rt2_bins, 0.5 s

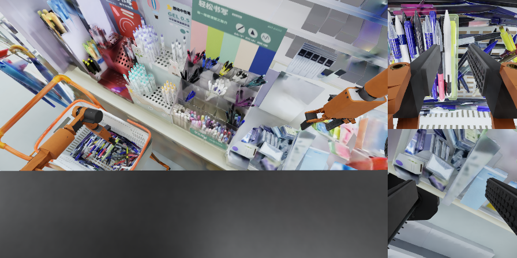R 310 -393 347, 3 1 -100, -2 -100 -1, 72. L 427 453 -87, -1 0 -100, -48 -88 0, 32. Base. Camera 59 2 882, 42 -1 -91, 0 -100 1

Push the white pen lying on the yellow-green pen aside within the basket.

0 128 128 128 128 128 128 2 127 119 124 127 126 126 175 128 128 128
